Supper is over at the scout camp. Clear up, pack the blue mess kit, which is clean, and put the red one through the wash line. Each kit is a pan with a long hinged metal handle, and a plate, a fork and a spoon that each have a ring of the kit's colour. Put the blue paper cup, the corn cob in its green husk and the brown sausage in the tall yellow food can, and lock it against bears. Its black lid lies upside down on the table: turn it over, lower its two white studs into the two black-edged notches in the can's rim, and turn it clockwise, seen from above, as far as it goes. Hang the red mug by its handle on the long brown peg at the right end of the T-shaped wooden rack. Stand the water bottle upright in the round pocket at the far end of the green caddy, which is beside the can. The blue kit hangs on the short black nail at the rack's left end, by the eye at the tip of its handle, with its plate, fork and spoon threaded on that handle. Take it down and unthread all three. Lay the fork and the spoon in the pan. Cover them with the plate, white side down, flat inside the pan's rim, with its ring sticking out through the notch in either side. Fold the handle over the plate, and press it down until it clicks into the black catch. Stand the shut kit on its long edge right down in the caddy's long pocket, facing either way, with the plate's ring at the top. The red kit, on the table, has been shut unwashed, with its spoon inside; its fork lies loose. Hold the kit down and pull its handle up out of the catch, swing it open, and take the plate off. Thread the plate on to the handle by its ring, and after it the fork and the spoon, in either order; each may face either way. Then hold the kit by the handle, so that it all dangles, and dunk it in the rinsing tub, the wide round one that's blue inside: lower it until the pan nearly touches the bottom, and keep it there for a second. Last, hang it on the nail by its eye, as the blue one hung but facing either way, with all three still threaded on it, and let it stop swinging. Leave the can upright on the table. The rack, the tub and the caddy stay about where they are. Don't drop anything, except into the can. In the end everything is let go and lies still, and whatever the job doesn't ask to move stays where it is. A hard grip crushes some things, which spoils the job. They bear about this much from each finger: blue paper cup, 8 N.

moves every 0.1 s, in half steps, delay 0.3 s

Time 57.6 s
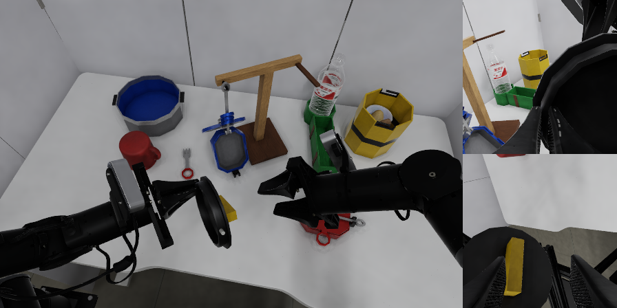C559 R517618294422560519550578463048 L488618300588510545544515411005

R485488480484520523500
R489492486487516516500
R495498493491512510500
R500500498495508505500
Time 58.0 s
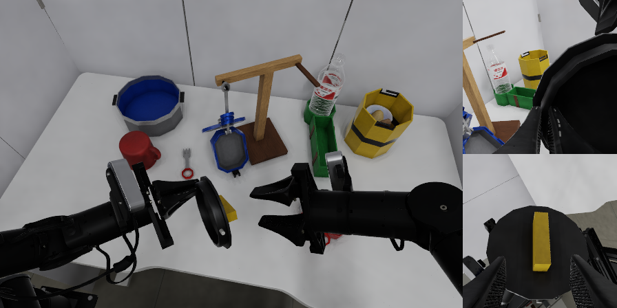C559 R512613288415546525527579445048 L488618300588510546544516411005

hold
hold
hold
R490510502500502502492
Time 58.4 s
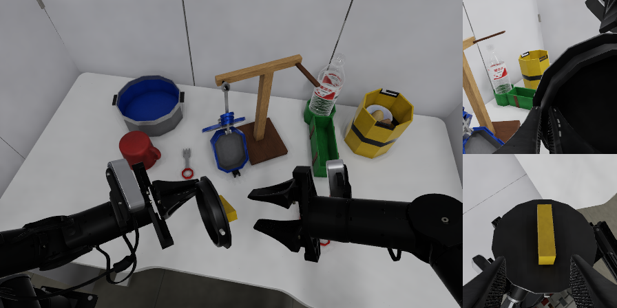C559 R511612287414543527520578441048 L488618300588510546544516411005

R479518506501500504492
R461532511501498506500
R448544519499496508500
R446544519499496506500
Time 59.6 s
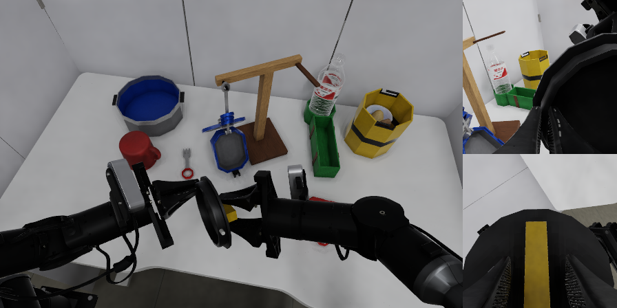C559 R498621290411538525517579441040 L488618300588510546544516411005

R498504502500500500460
R498504502500500500476
R500504500500500498485
R500504500500500498485
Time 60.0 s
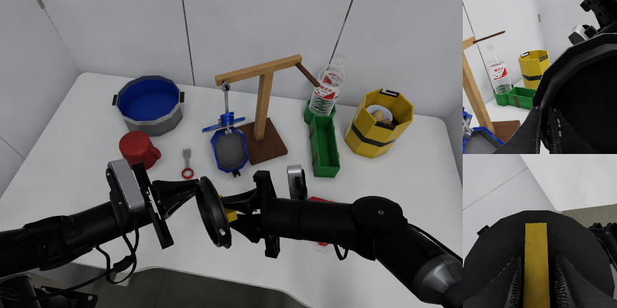C559 R498621291411538526517579441020 L488618300588510545544516411005

R500504500500500498485
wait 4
L500500500500500500522
L500498500500500500522
L500498500500500500516
R500492498 L498504500
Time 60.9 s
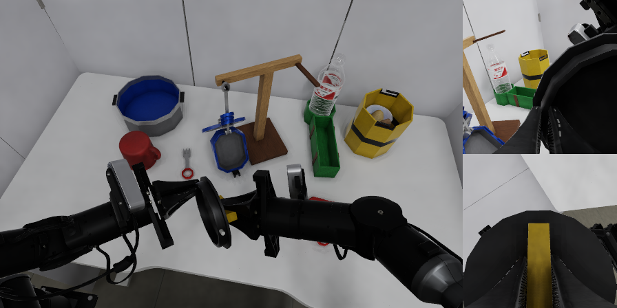C559 R498621291411538526517579441016 L488618300588510546544516411008

R500490498 L498506500
R500490498 L498506500
R500490498 L498506500
R498492498 L498506500
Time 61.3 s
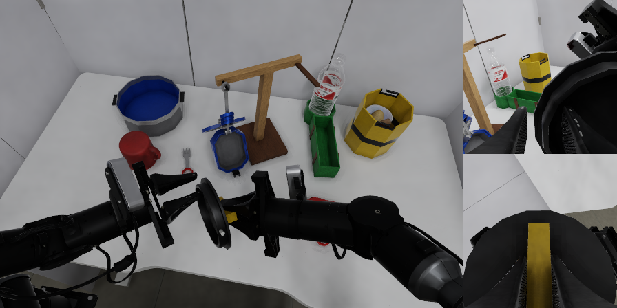C559 R498623291412540526518578441016 L489617300589509546544515411026

R498492498 L498506500
R498492498 L485506492
R500494500 L471502485
R516498510506500497490 L448506478496498503500
R532504521509500490490 L435510474493496505500
R565514540518500477490 L425524490482482511500
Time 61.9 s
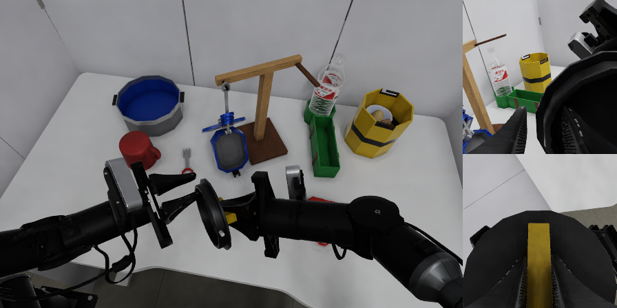C559 R498622291412540525518578441016 L488616300589508546544515412026

R592520554527500465490 L422538507474470514500
R614524564533500454490 L407554528463454518500
R625526566536500447490 L393562540455446522500
R629526570537500443490 L383564542449442523500
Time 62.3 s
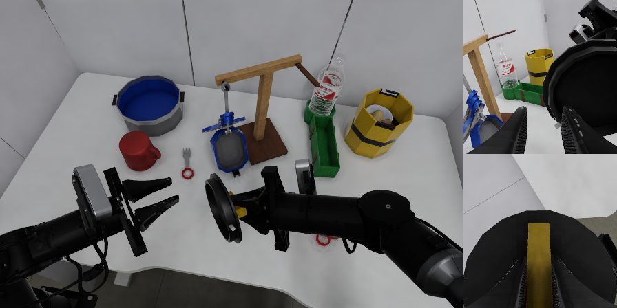C559 R504623295414543528523580445016 L477616297586512550549513414026

R632528571537500441490 L379560540449440523500
R634528575533502442490 L378550533450440518500
R634528577531504442490 L379544526452440518500
R639526582531504442490 L379538516452442518500
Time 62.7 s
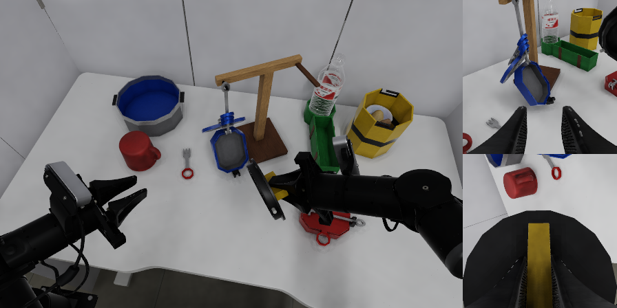C559 R523625305428558538544581461016 L459624303565533568572503430026

R642522584531504442490 L382536510454444518500
R642516586531504440490 L393530504458450517500
R644510585531504440490 L405528500460456515500
R644504585531504440490 L421524499466464514500
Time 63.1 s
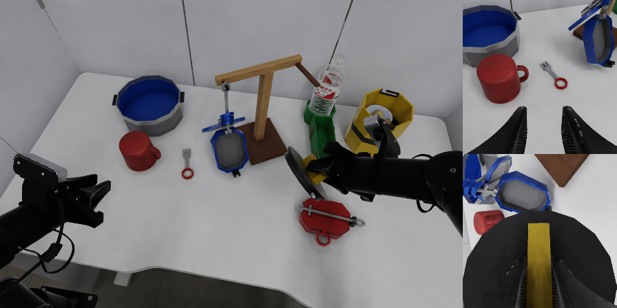C559 R543628316446569549567570474016 L438630308533558575592497461026

R646498587531504440490 L433520501471472511500
R644494587530504438490 L454516502479482508500
R642492588530504436490 L466512502485488505500
R633496581526504439490 L484508501490494502500
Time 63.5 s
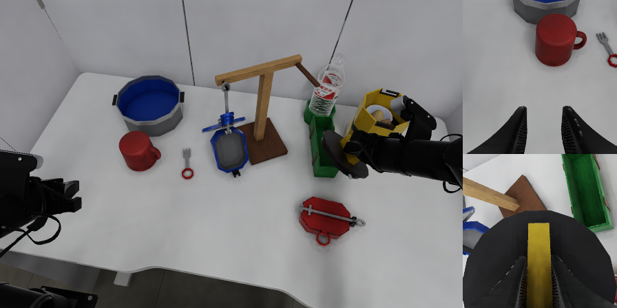C559 R564630328468573560585551484016 L422634308509574567599499488026

R624502575525504441490 L494506501494498501500
R601512560520504450490 L500504502
R587520550517504457490 L502504502
R567520536511506466490 L502504502
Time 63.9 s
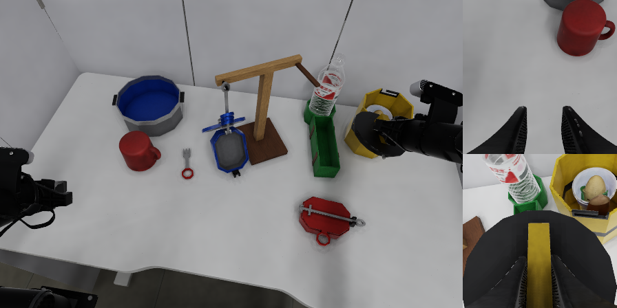C559 R584630341490570570596525489016 L417635308502578562600501495026

R553518528508506474490 L502504502
R535508516507506483490
R526502512506504489490
R519498507505504491490
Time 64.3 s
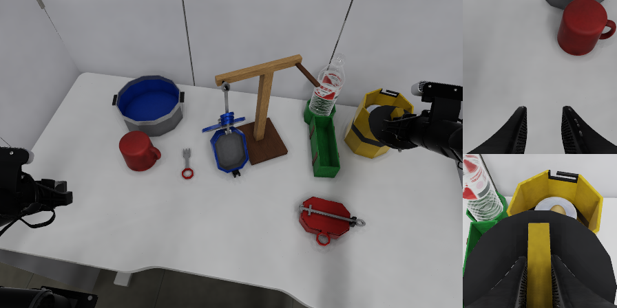C559 R595634347503567575599506491016 L417635308502579562600501496026

R517500505503504495490
R517502505503506495490
R517502505503504495490
R515502504501504496490
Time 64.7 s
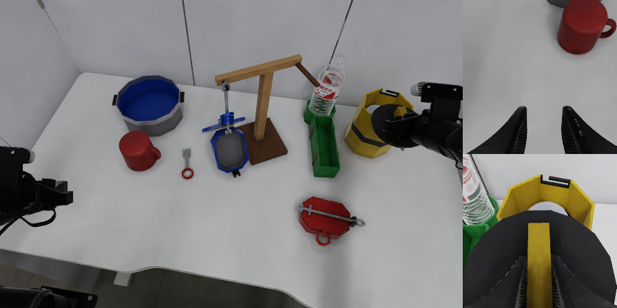C559 R596634349506565576600502491016 L417636308502579561600501496026

R510502500
R504502501
R502500500
hold
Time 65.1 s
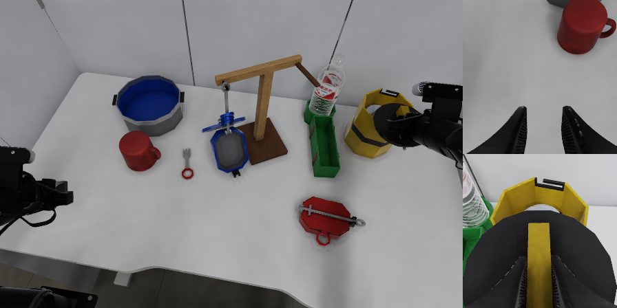C559 R598634349508564576599501489016 L417636308502579561600501496026

hold
hold
R503500518500500502490
R504502536501500506490
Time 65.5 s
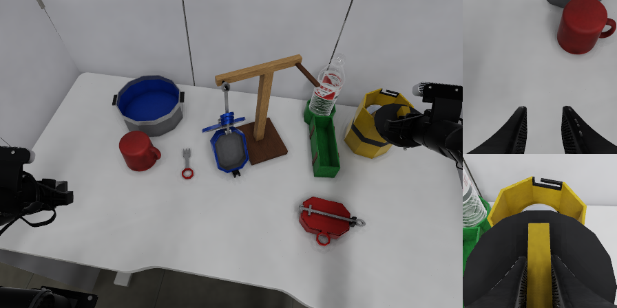C559 R598634349508564576599500489016 L417636308502579561600501496026

R505502568502498512490
R505504588503498516490
R503504589503498516490
R501504581503498516490
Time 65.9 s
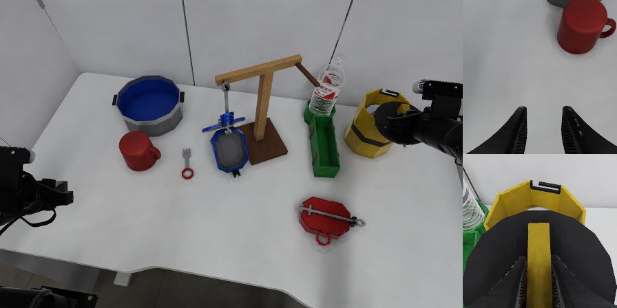C559 R600635353508564576599501488016 L417636308502579561600501496026

R495506558502498514490
R492510540500496510490
R493512519499498506490
R495512509
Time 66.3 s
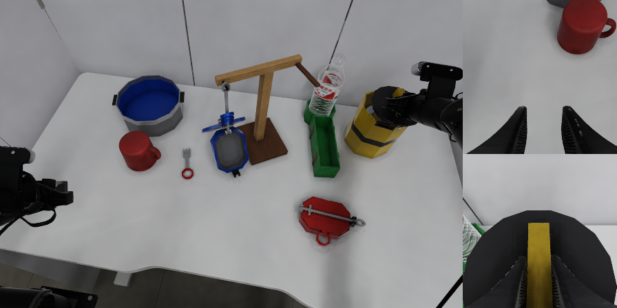C559 R602637367504564577599508488016 L417636308502579561600501496026

R498510502
R500510502500500502490
R496514501499500492490
R494516501497500484490
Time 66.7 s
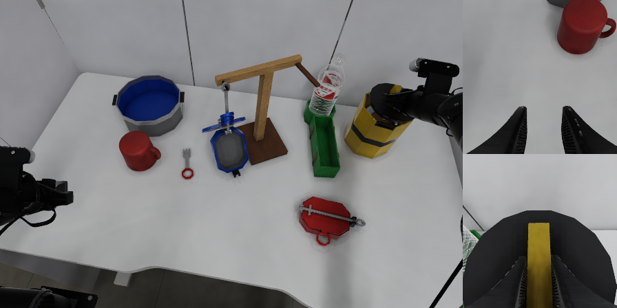C559 R602639370502564577599510489016 L417636308502579561600501496026

R492518501497498482490
R492520499497498484490
R496522499496500490490
R496524499
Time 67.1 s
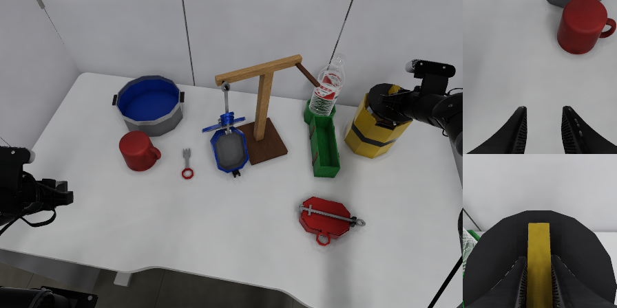C559 R602640371505563577599506489016 L417636308502579561600501496026

R498518498
R498510498
R498506498
R498506498
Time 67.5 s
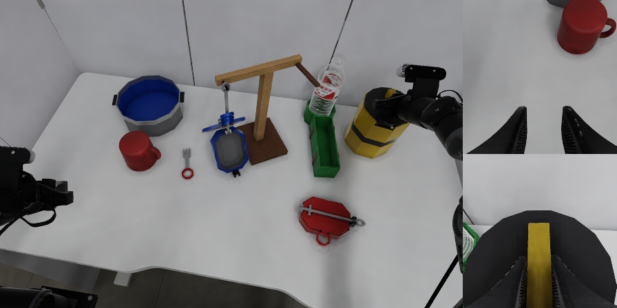C559 R601643371508564576599501489016 L417636308502579561600501496026

R498506498
R498506498
R498506498
R498506498
R498506498
R498504498
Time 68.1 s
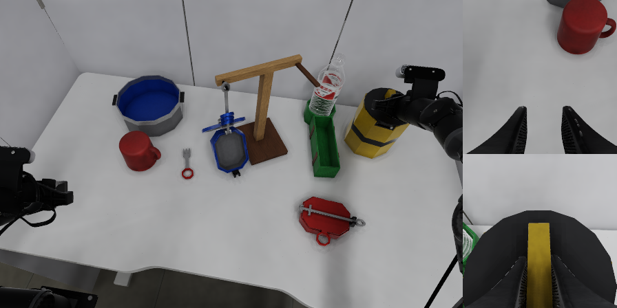C559 R601643371508564576599500489016 L417636308502579561600501496026

R498504498
R498506498
R500504498
R498504498
R498504498
R500504498
hold
R498504500500502500506
R498504500500506500500
R500502500500510500500
R502502498498512500500
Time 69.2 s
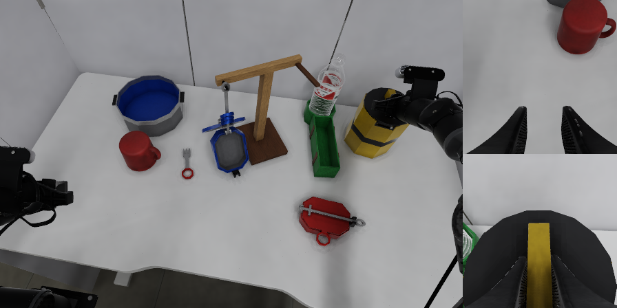C559 R601643371509564577599500489016 L417636308502579561600501496026

R502502498498512500500
R500502498498512500500
R500502498498512500500
R500502498498510500500
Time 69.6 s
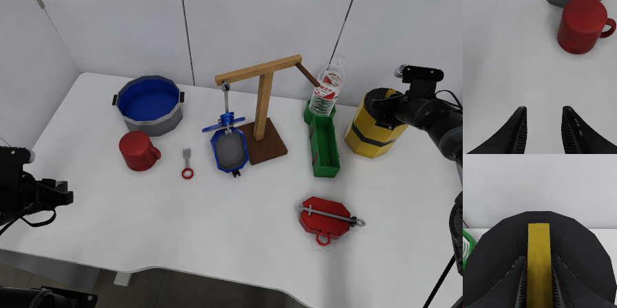C559 R601643371513563576599500484016 L417636308502579561600501496026

R500502498498510500500
R500502498498512502500
R500502498498512502500
R502502498498512500500
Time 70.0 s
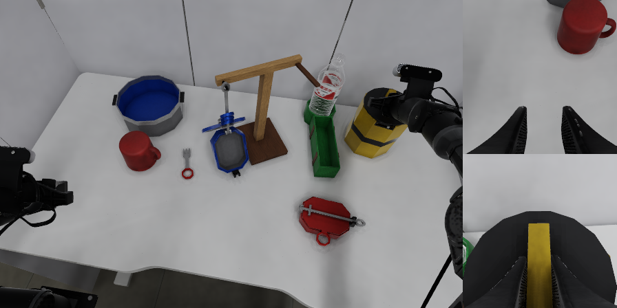C559 R601643371518563575597500477016 L417636308502579561600501496026

R500502498498514500500
R500502498498514500500
R500502498498516502500
R500502498498516500500
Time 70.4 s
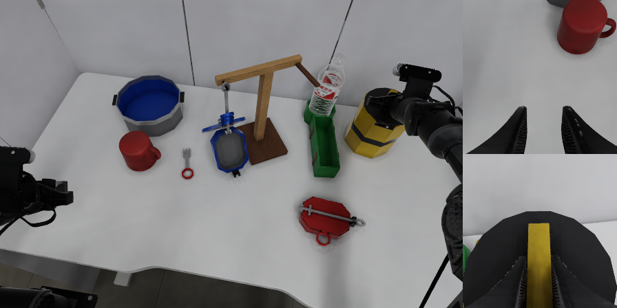C559 R601643371522563574596500472016 L417636308502579561600501496026

R500502500498518500500
R500502500498522502500
R502502500498526500500
R502502500498528500500
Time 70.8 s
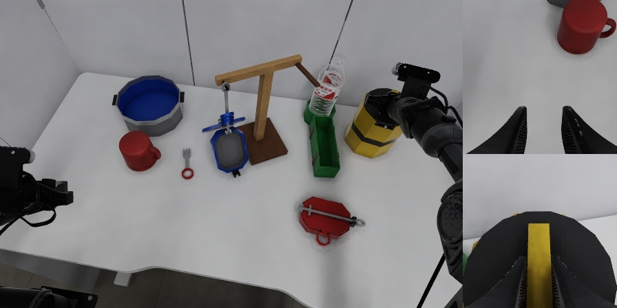C559 R601643370527563573594500465016 L417636308502579561600501496026

R504502499498534500500
R506502499498536500500
R504502499498538500500
R506502499498538500500
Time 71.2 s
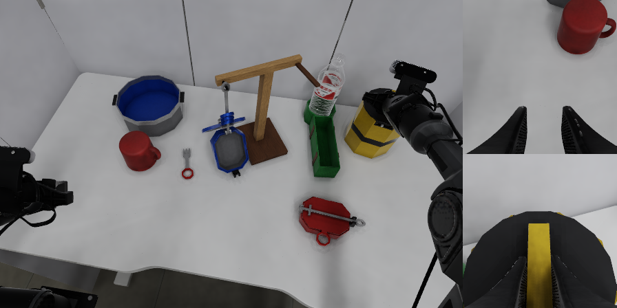C559 R601643370536563569589500454016 L417636308502579561600501496026

R506500499500532500500
R506500499500526500500
R506502497500518500500
R504502497500512500500
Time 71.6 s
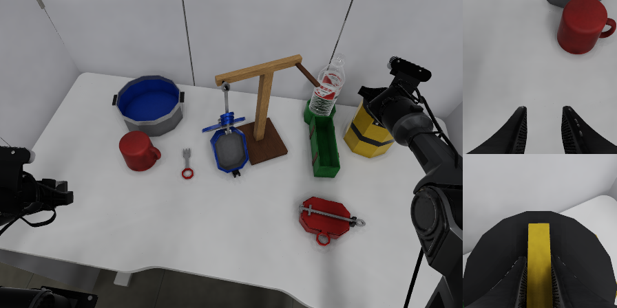C559 R600643371547564561579500439016 L417636308502579561600501496026

R504502497500508500500
R504502499500506500500
R504502499
hold
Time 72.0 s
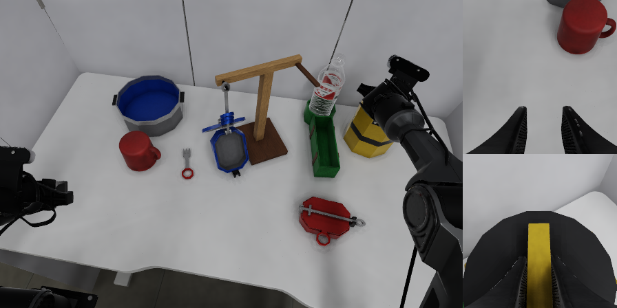C559 R601643371551564558575500434016 L417636308502579561600501496026

hold
hold
hold
hold
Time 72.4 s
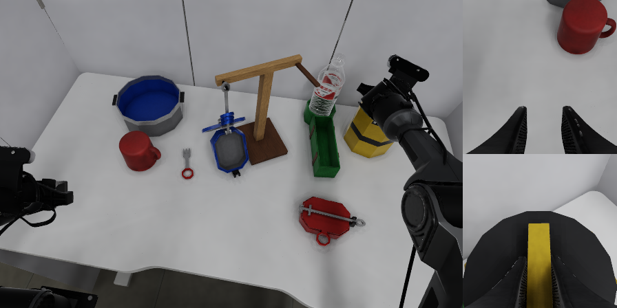C559 R601643371552563557574500433016 L417636308502579561600501496026

R502500500498500500524 L488500500500494500500
R502500500498500500524 L475500498500486500500
R495480497500500500514 L453500496500476500500
R488458492 L436500494500466498500
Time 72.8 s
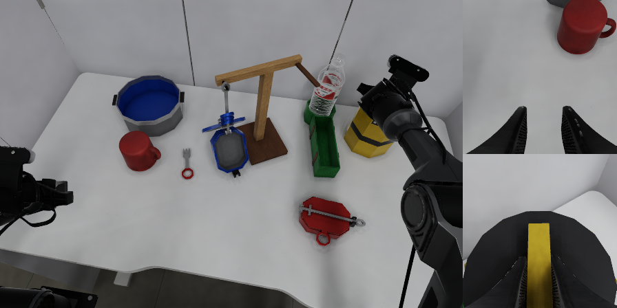C559 R601644371552564556573500432021 L417636308502579561600501496026

R488444486502494502500 L436500492500466500500
R483432481505488503500 L446500493500470498500
R472434478509474505500 L461500494500478498500
R462444476512462508500 L469500495500482498500
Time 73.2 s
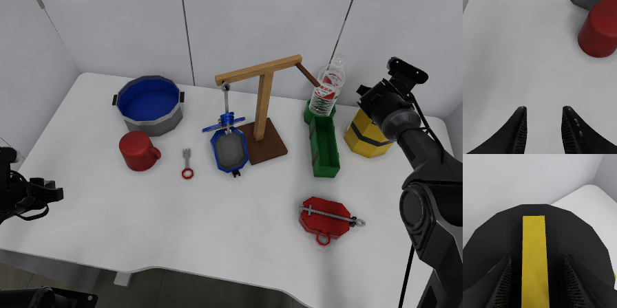C559 R601644369553565554572499431039 L409636308493579560600502509026

R435452474514450510500 L484500499500490498500
R420454471516444510500 L494500499
R391454469522438509500
R373456470527434506500
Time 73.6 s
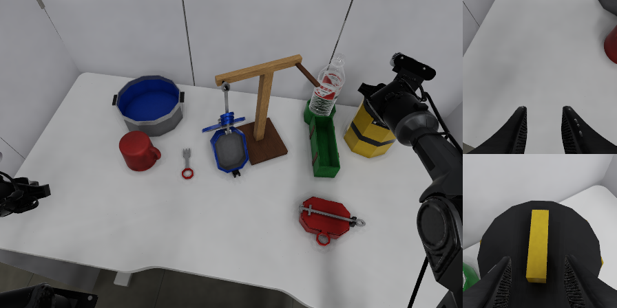C559 R596638365543567561580504440039 L402636307486580559598502521026

R360456473531436503500
R354458476535440500500
R352456476538446498500
R356454475540452497500
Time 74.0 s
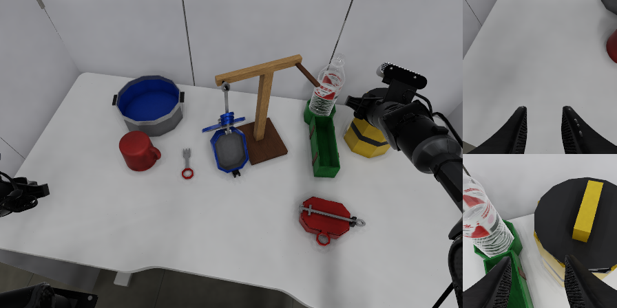C559 R580635359517564575594513468039 L402636307485580559598502522026

R358452475542458495500
R360452475542464495500
R366450472541472493500
R369450469539474491500
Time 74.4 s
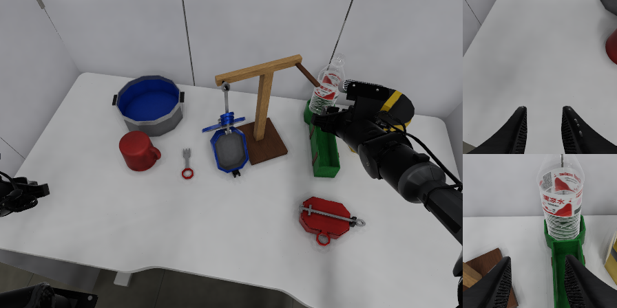C559 R556633354492552585599516499039 L402636307486580559597501522026

R373450468537478490500
R377450468535480490500
R390452472533484490500
R401460476527488493500
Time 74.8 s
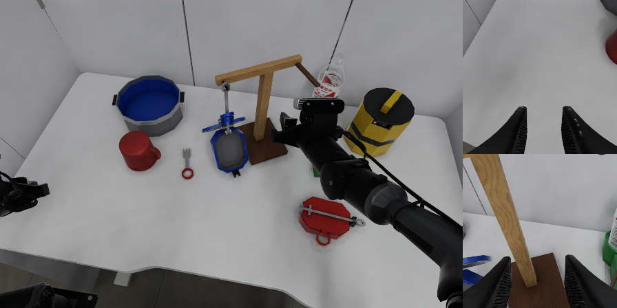C559 R532631349477538589597512520039 L402636307486580559597501522026

R422466481523490494500
R435464487521492494500
R452460494520496497500
R465458500518498497500
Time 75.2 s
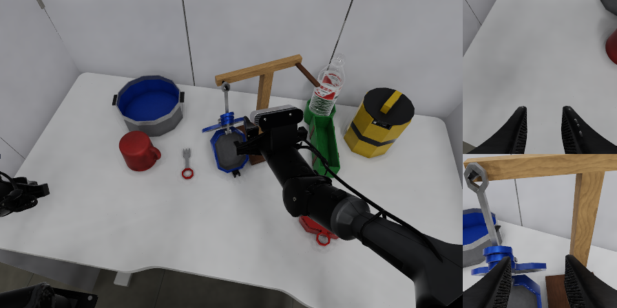C559 R513627344469528591595505531039 L402636307486580559597501522026

R482464503514500500500
R495468505512502500500
R501470506510502500500
R501470506510502500500
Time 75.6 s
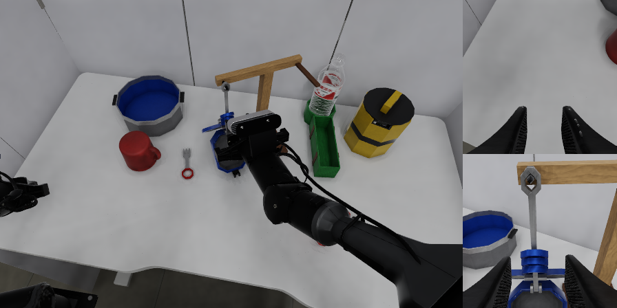C559 R505626342466525591594502535039 L402636307486580559597501522026

R501470504510502500500
R501472504510502500500
R501476504508502501500
R502482502
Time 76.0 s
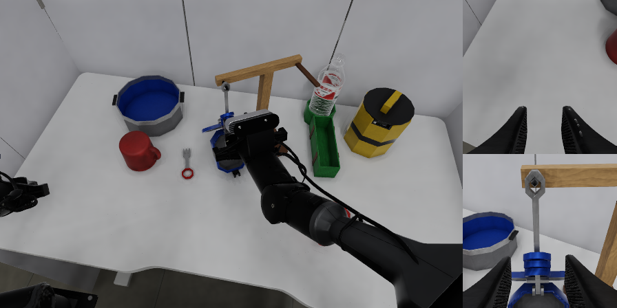C559 R504625342466524591594501535039 L402636307486580559597501522026

R502488500
R500492500
R500494500
R500496500
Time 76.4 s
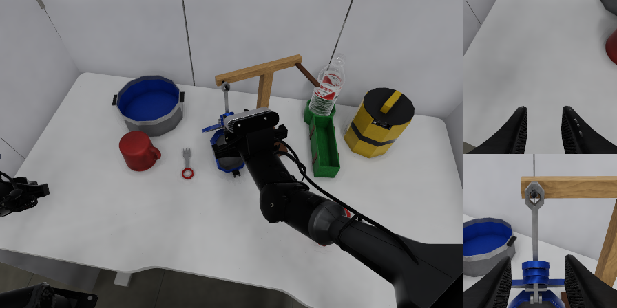C559 R504623343466521592594500534039 L402636307486580559597501522026

hold
hold
hold
hold
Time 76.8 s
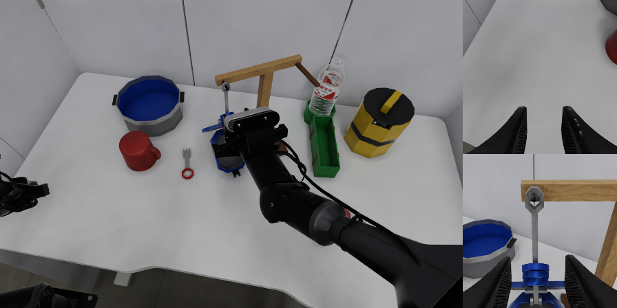C559 R504622343466521592594500534039 L402636307486580559597501522026

R496502511500500500485
R492504524500500500485
R485508541500498500492
R478522552
R479528554
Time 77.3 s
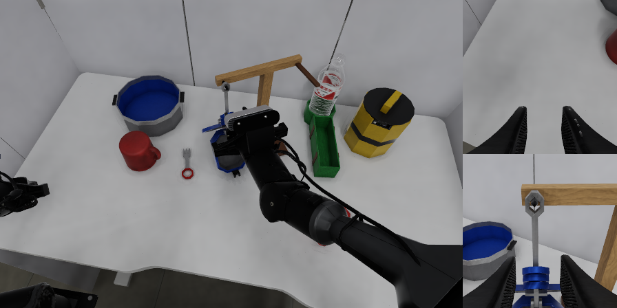C559 R504621343466520592594500534032 L402636307486580559597501522026

R482530550493498497500
R488528536493498497500
R492526528495498497500
R497524517
